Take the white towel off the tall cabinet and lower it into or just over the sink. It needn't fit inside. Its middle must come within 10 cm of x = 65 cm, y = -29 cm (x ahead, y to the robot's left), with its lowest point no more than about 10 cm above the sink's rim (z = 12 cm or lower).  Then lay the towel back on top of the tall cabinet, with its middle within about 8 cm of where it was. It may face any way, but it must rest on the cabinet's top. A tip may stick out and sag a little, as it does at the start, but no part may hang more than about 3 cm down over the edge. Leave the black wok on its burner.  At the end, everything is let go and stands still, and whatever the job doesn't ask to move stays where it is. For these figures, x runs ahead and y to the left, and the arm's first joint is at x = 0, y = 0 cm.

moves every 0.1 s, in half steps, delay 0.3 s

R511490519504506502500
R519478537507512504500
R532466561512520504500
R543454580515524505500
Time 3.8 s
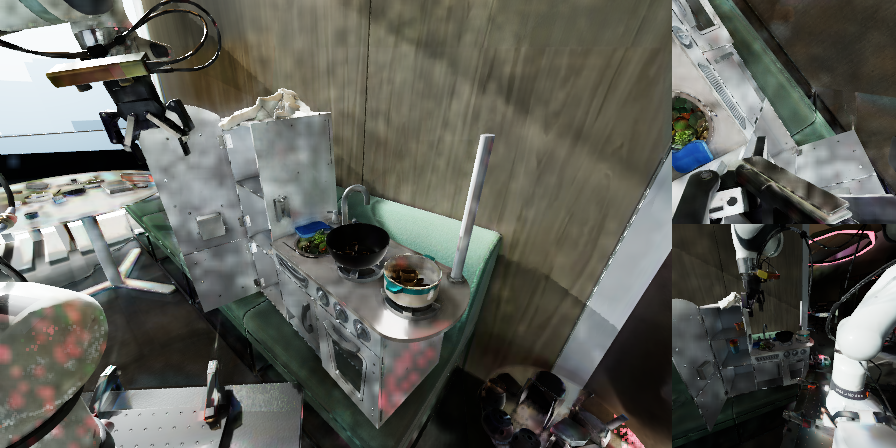C526 R413535390514599510402515486089e416470265

R548448591515528505500
R538460575511522505500
R537460577511522505500
R538456580511524505500
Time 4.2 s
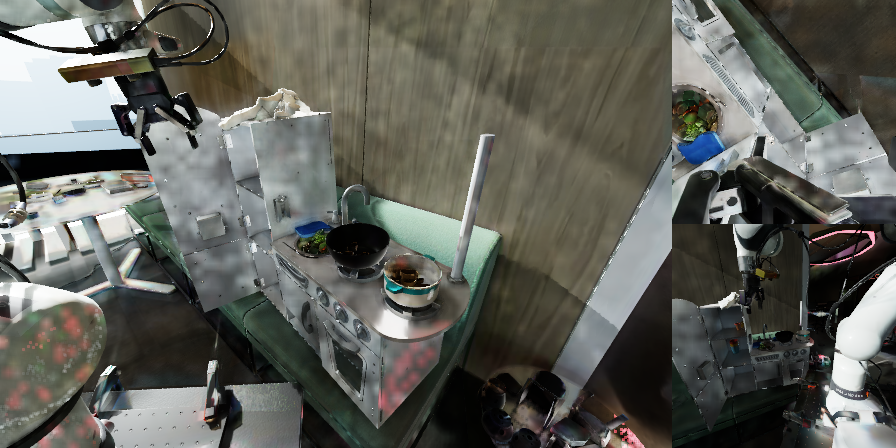C526 R419529399512598516401513498089e416469269

R541450588515526505500
R534458574511522505500
R536456574511522505500
R538454580512524506500
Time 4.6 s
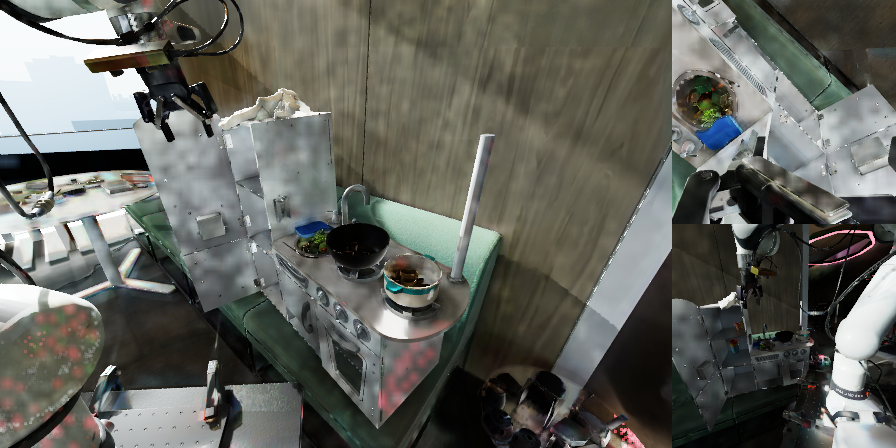C526 R423525407512597520401511507089e416468274

R542448589514526507500
R534458574511520505500
R535456576511522505500
R536452579512522506500
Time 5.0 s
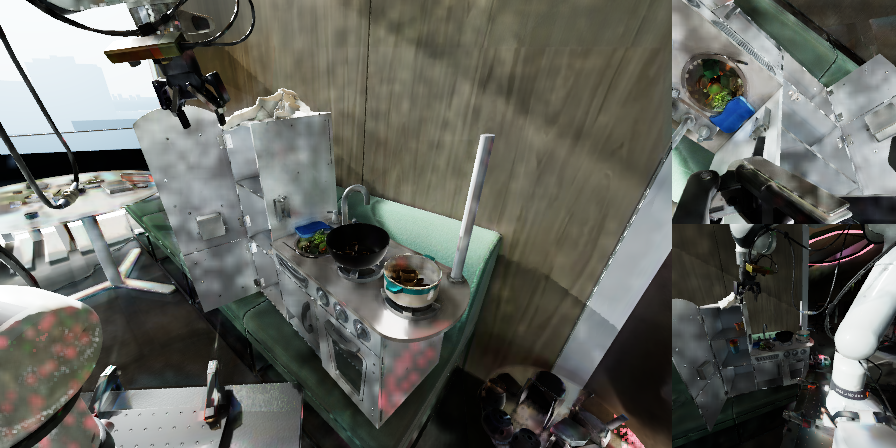C526 R428519416512596525402507518089e416467280

R541444588514526507500
R534454574512520506500
R544444590514526507500
R552434605518530509500
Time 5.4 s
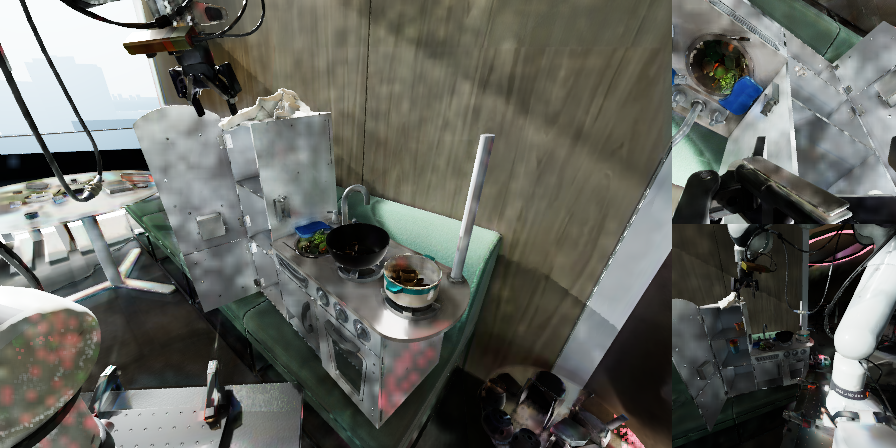C526 R434513426513594530405503530089e417467288

R563418624522536509500
R568410635524540510500
R573408640524540510500
R573408643522540509500
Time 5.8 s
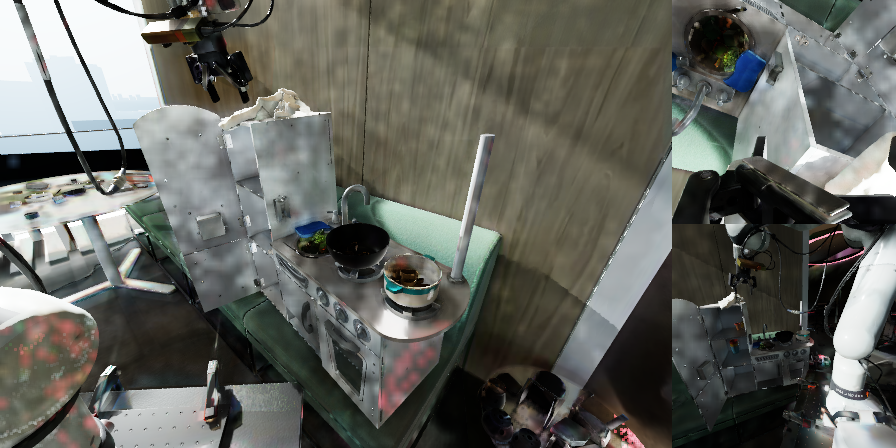C526 R439506436514592536409497541089e418467296

R566420627519536507500
R556432607514530507500
R538456571507520504500
R527472540502514501500
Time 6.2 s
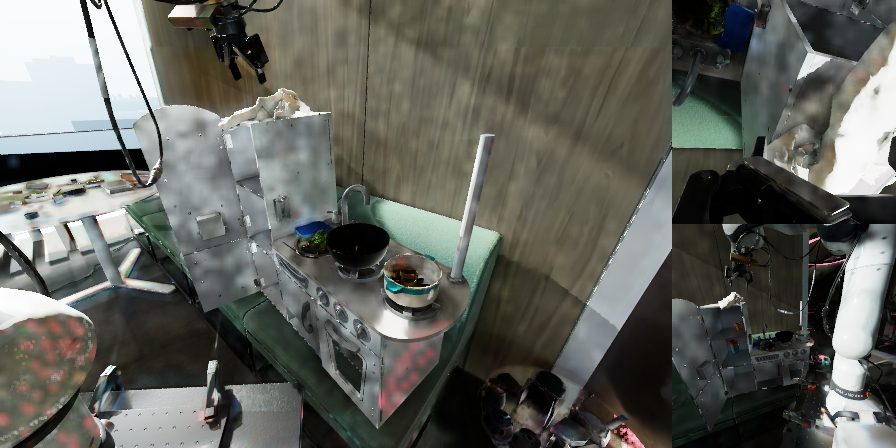C526 R448493454516588545418486556089e421470310

R517480520500508500500
R512484506498506499500
R511486501
R510490498
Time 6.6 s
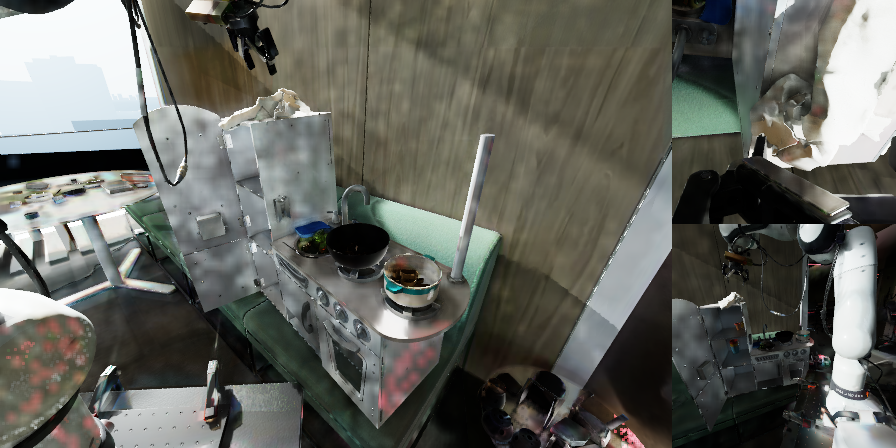C526 R452489463517586548423482561089e423473319

R509492500
R507496504
R504498504
hold
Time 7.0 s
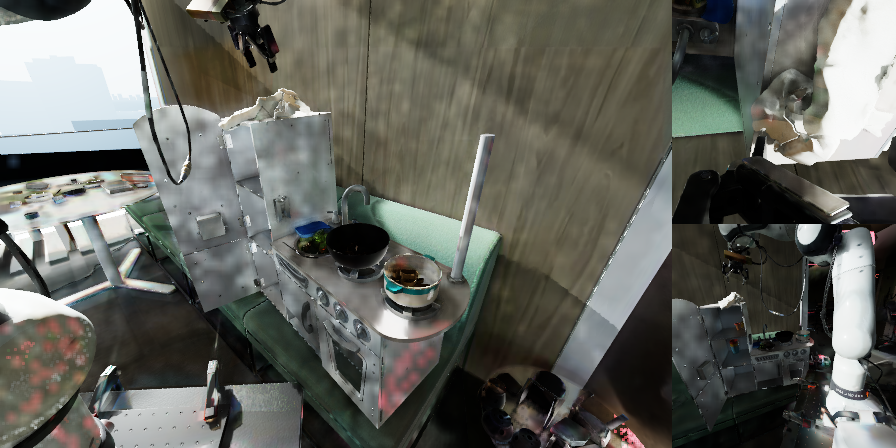C526 R453488462518587547424483562089e423474321

hold
hold
R497500496
R497500496
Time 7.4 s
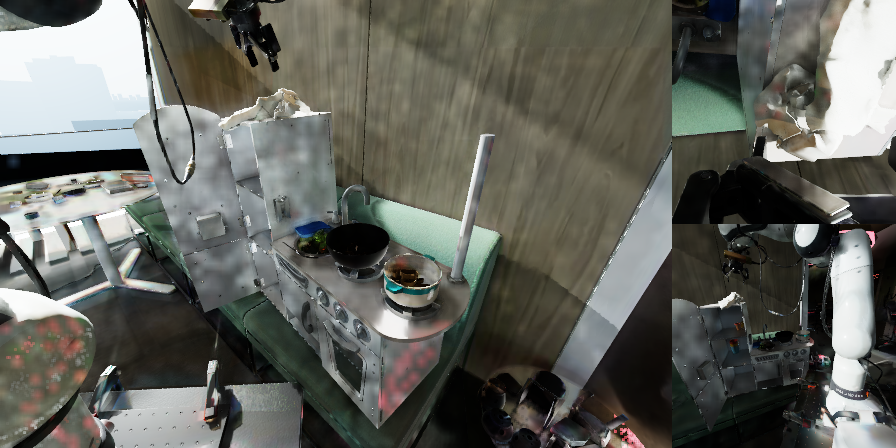C526 R454488463519587546424483563089e424475322

R497500496
R497500496
R497500496
R500500496
R500500496
R500500496
R500500496
R498500495
R499500497
R499502497
R499504497
R499504497
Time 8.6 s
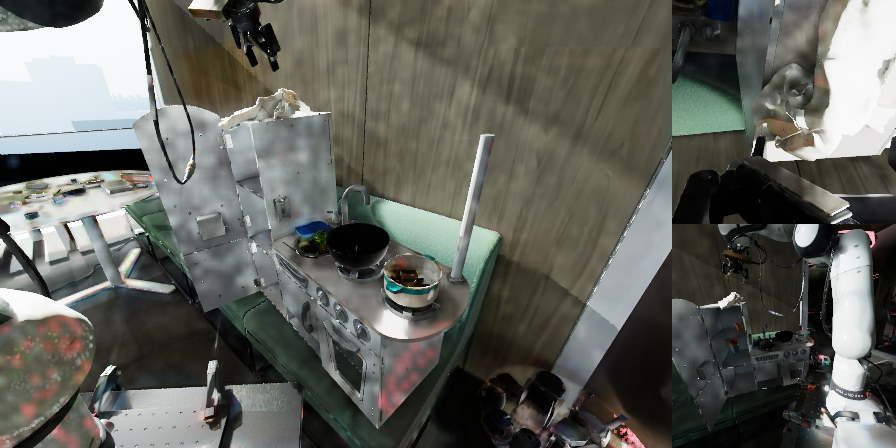C526 R453487463519587546424483563089e424475322

R499504497
hold
hold
hold
hold
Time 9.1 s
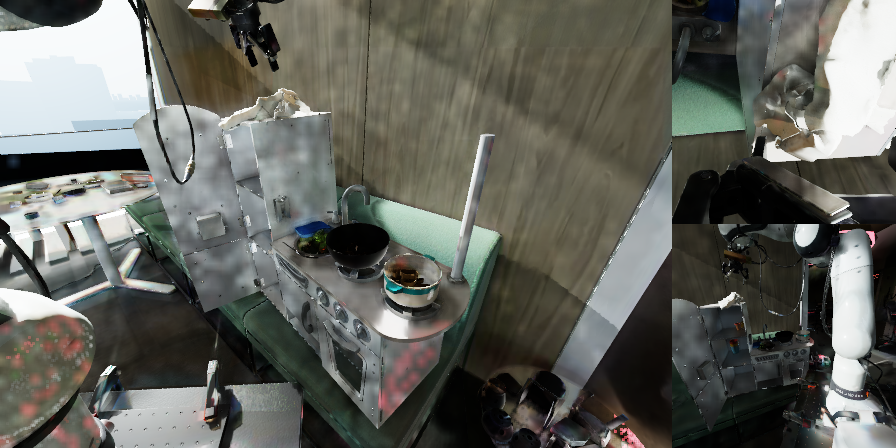C526 R453488463519587546424483563089e424475322

hold
hold
hold
R503512508
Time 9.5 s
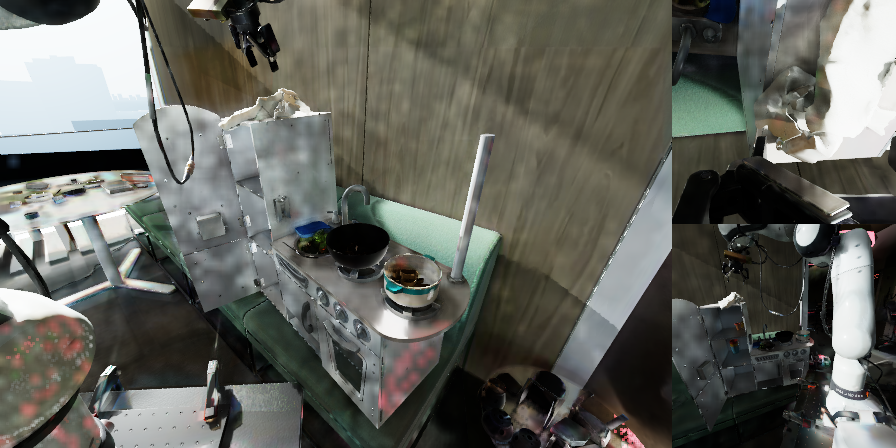C526 R453488463519587546424483563089e424474322

R504524513
R507546526
R511564537
R511572544
R513570545
R512558542
R511536532
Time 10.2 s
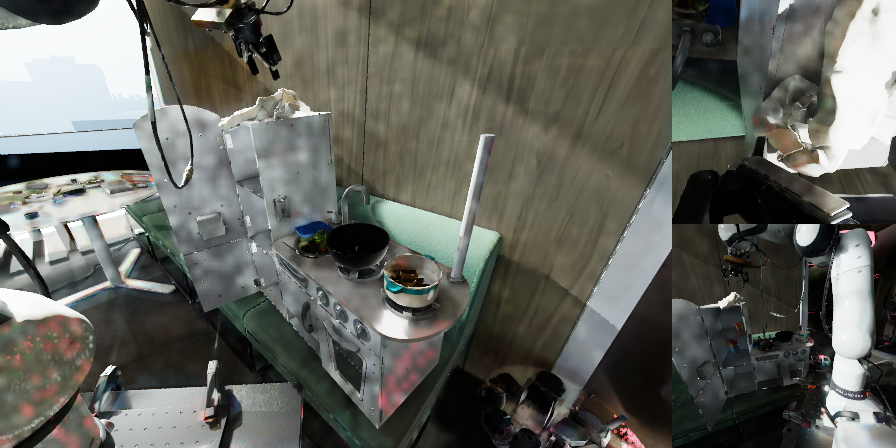C526 R453496465518587545424484563089e424475322

R511526528
R510522525
R509520527
R509522527
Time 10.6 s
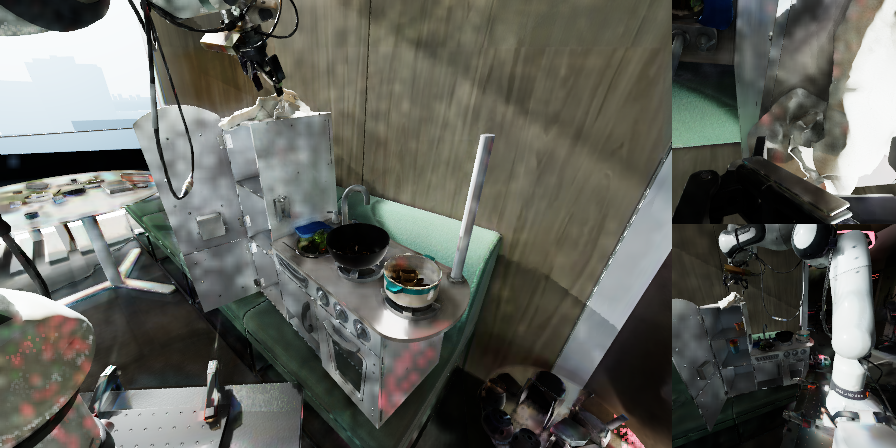C526 R454504468518588545424484563089e424475324

R511520528
R511520528
R511518526
R510516525
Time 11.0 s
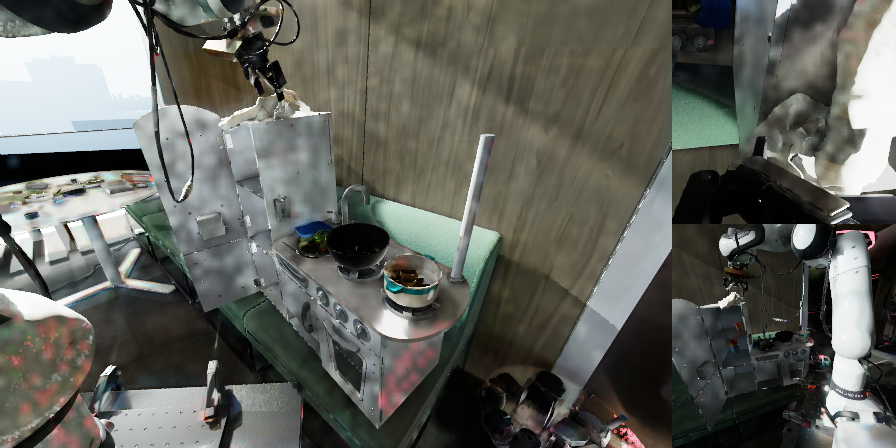C526 R454507470518587545424484563089e424476324

R509512522503502499460
R510508521503502499460
R508504520503502499460
R510508516503500499460
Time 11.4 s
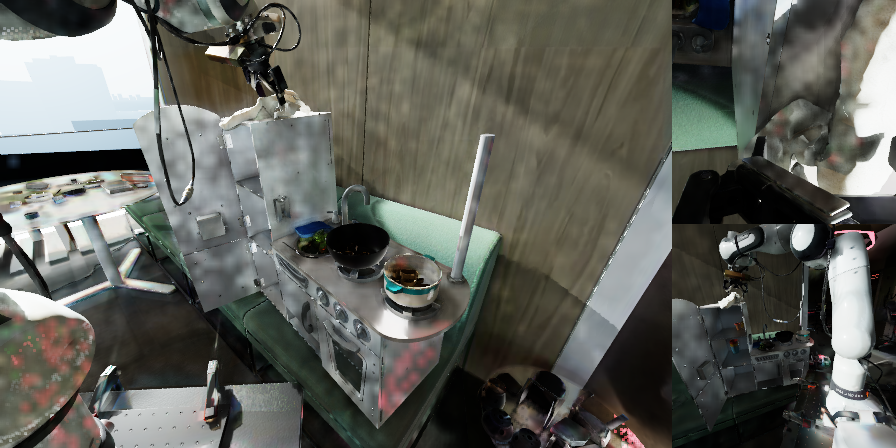C526 R455509471518587545424484563086e424476325

R508514515500500500460
R506514514500500500460
R506512514500500500460
R506512514500500500460
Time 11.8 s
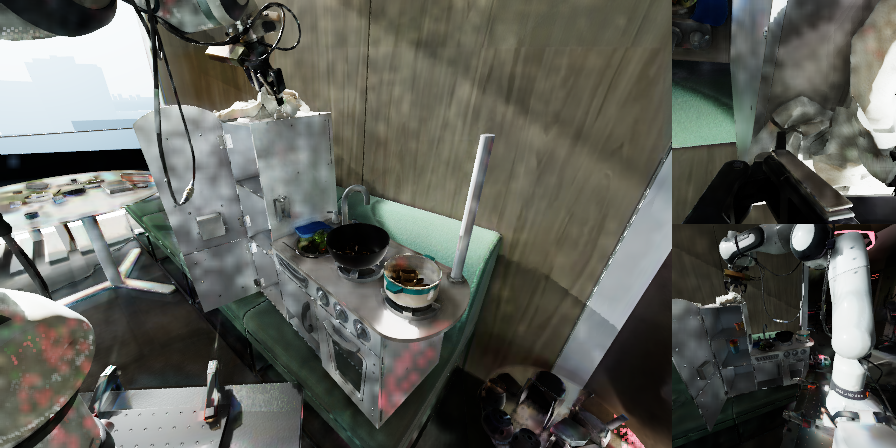C526 R455508471519587546424483563063e425476325

R507510513
R506508510
R504508504500500500460
R504508502497500501460
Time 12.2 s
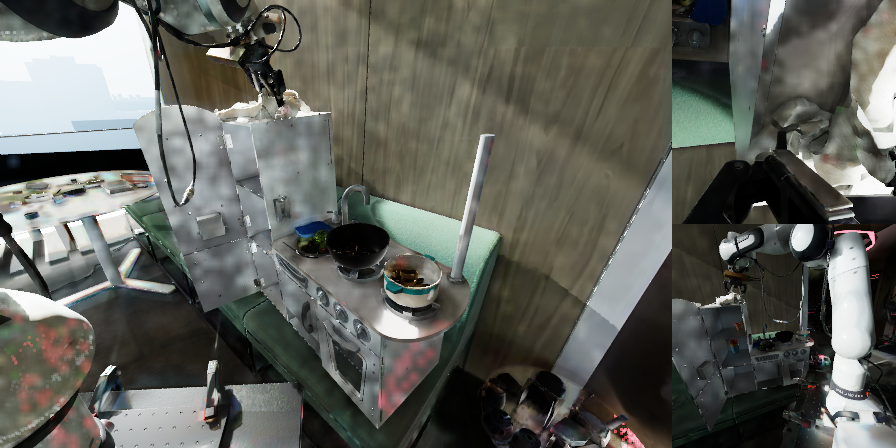C526 R455508473519586547424483562058e425476326

R504508502497500501460
R502508501497500501460
R502508501
R502508501
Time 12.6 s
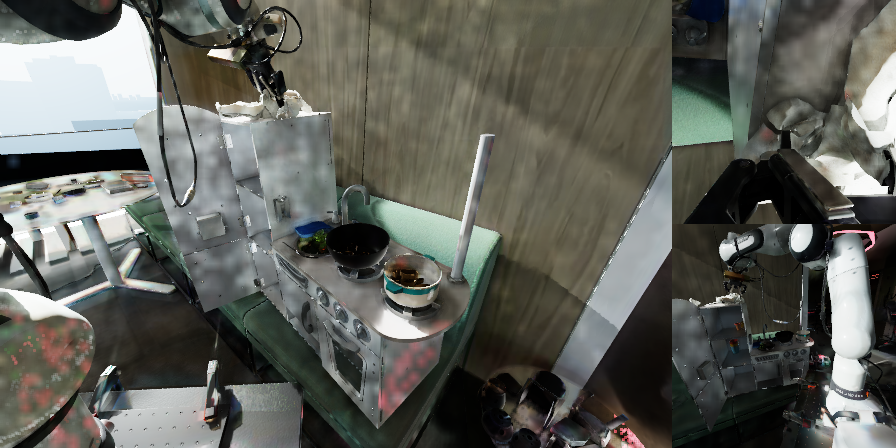C526 R456508473519586547424483562057e425477326

R502508501
R502508501
R502508501
R502508501
R502508501
R502508501
R502508501
R502508501
R502508501
R502508501
R502508501
R502508501
R502508501
R502508501
R502508501
R501484498501500498490
R501462498504502497490
R500414496511502492490
R500370496517504488490
R495334493522504488490
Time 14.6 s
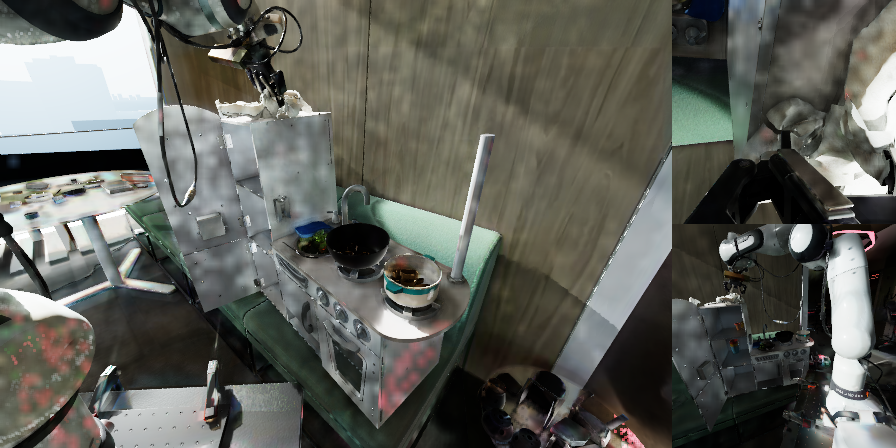C526 R456508473519586547424483562056e425477326

R489318486524504488490
R488360480515502492490
R488362476515502492490
R492356476516504490490
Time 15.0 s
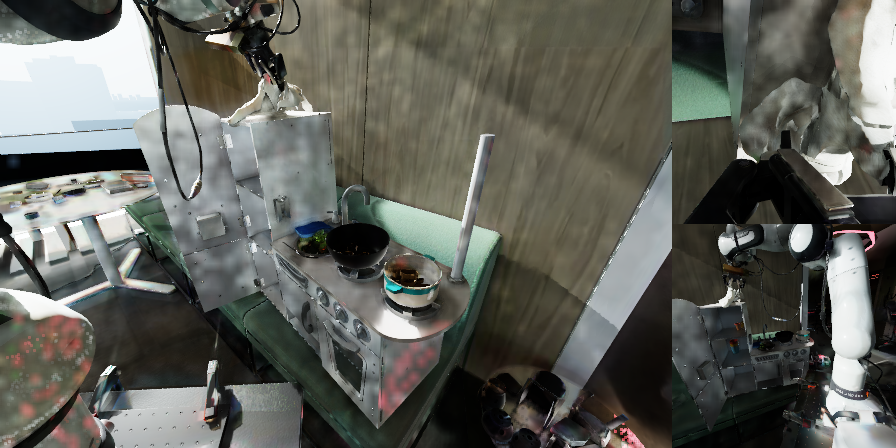C526 R457489475525579556423480561056e424476326

R502338470520504488490
R509326460523506485490
R531338439516496490490
R550354420508488493490
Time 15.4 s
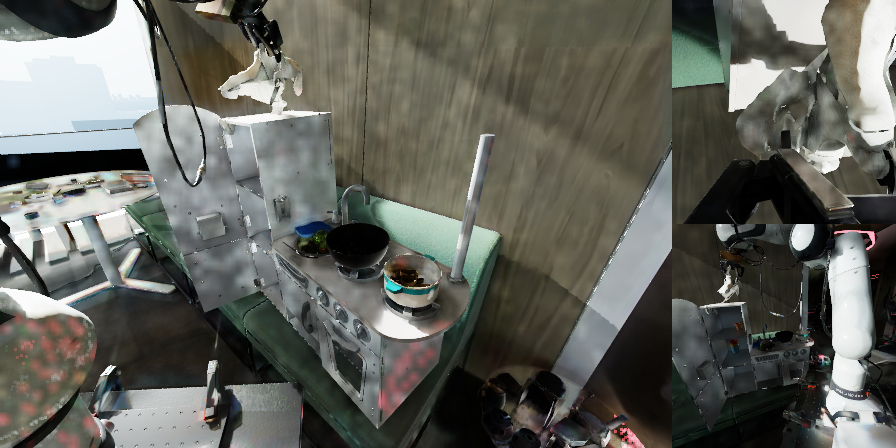C526 R457474474528573562423479560056e424476325

R561392410499480497490
R564424409494476504490
R560448414491472504490
R534462437492476503490
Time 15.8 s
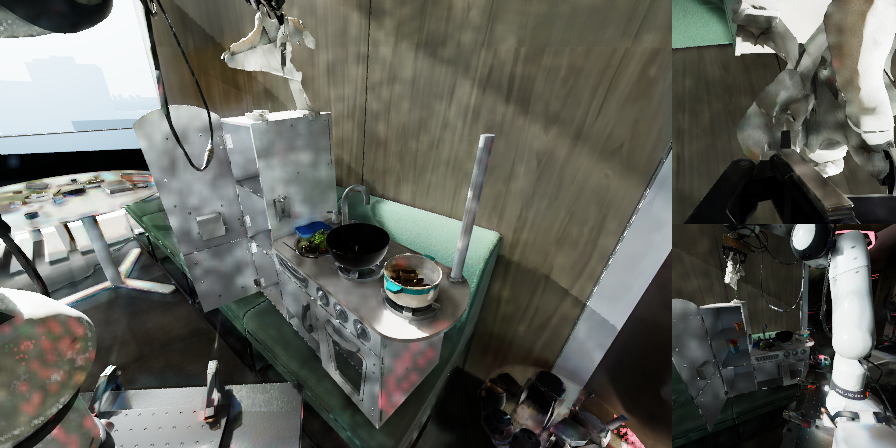C526 R464454467531567567421479558056e425475324

R529478438492476503490
R525492437491474504490
R533502430490470506490
R524496436493476505490
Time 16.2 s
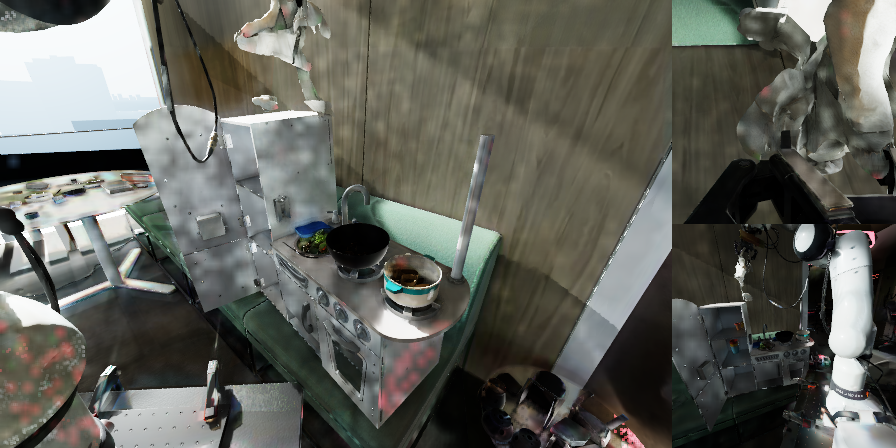C526 R476452457524571566416480551056e430475321

R518512437494476504490
R507532441492472503490
R504552439491470504490
R497538445494476504490
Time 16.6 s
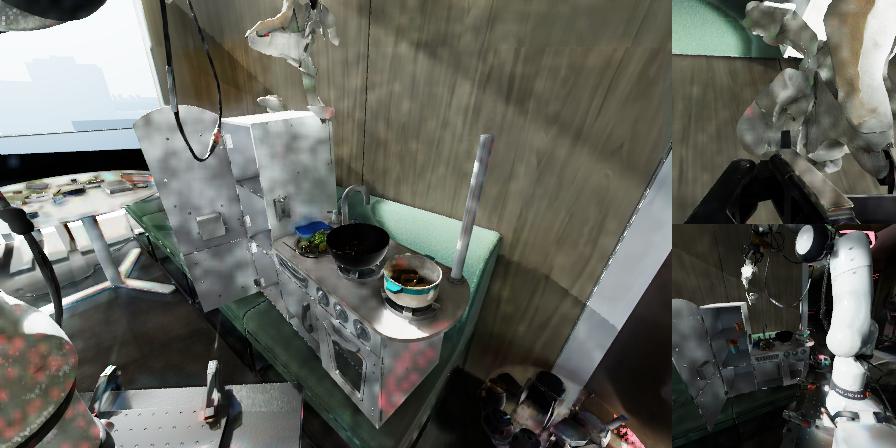C526 R485455451517575564413481545056e432474319

R491544451496478504490
R481550457496476503490
R481564461497474501490
R481546466502480501490
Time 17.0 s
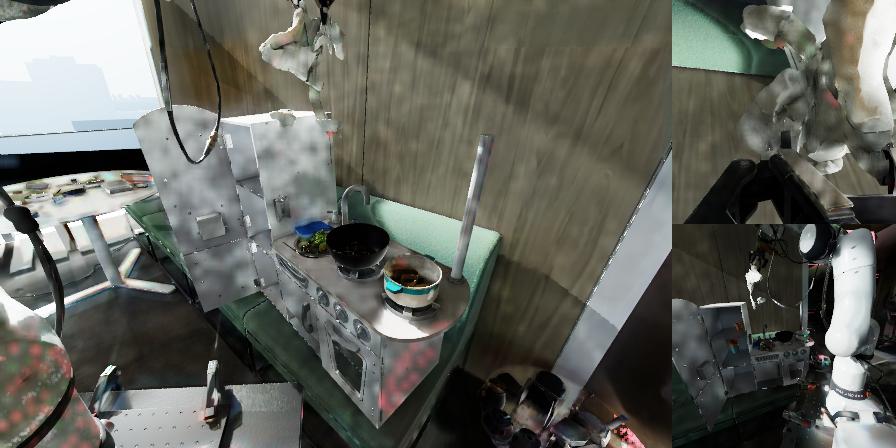C526 R489464448511578561409483539056e432473316

R480550469502482501490
R476554472502482501490
R473562473501480503490
R475544474504482502490
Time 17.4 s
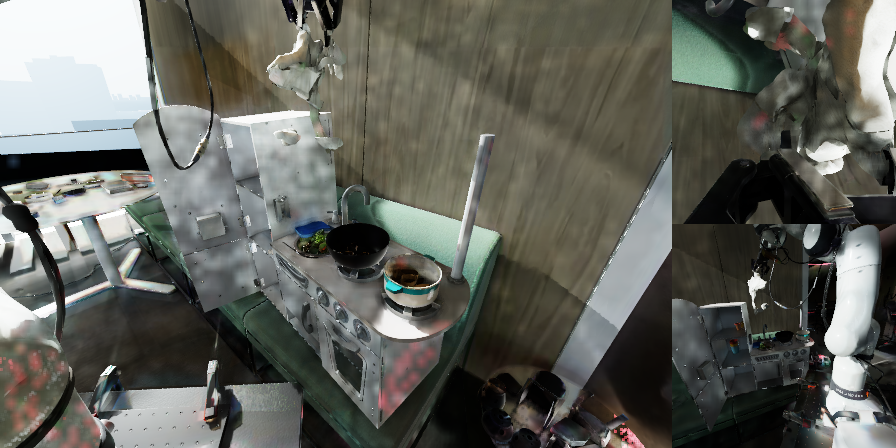C526 R490476446506581559407484532056e431472313

R477546475504482502490
R477550475504482502490
R476562477502482501490
R476542477504484502490
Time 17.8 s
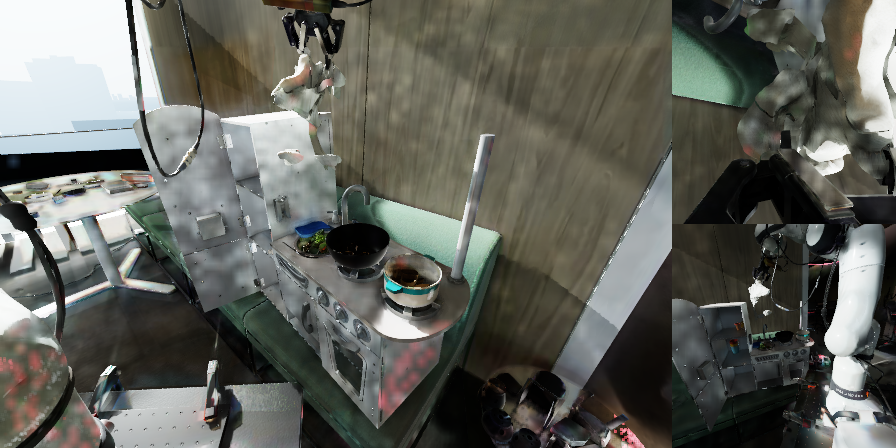C526 R489488445502583556405485527056e430471310

R477546479504484502490
R477548479504484502490
R477558479504482502490
R479540480504484500490
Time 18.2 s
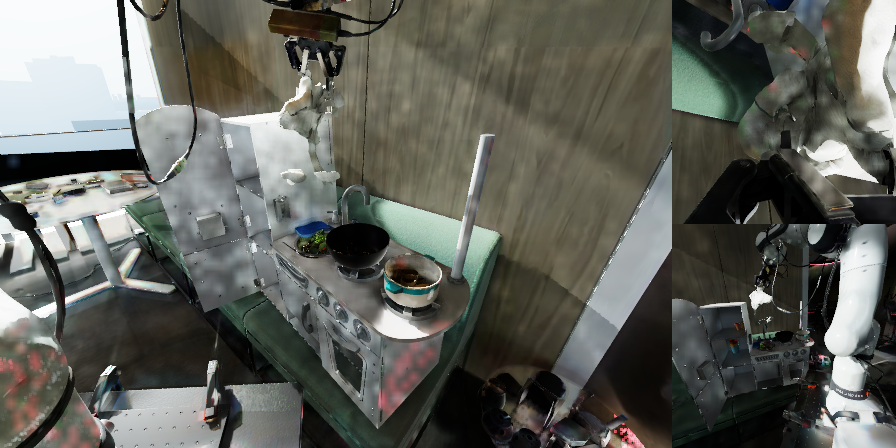C526 R489500445499584554403485521056e430470309

R480544483504484500490
R480546483504484502490
R479552485504484502490
R481540488505486503490
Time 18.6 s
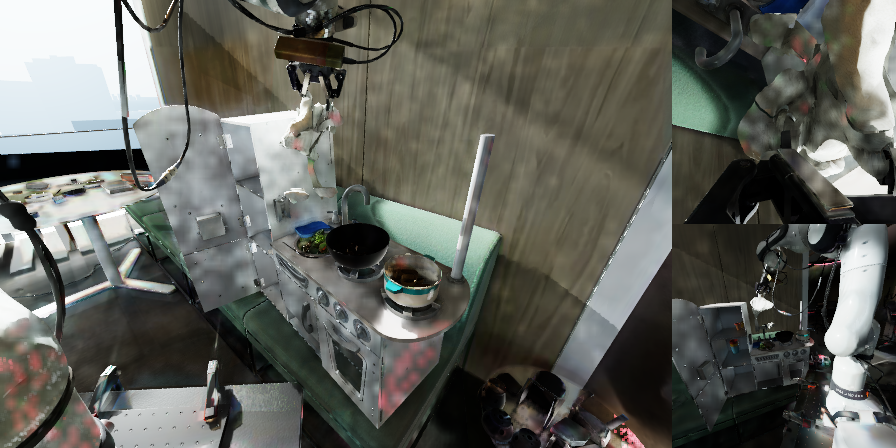C526 R489512444496586551402486516056e430470309

R484534492506486501490
R486526493506488501490
R487520495506488501490
R487514495506490501490
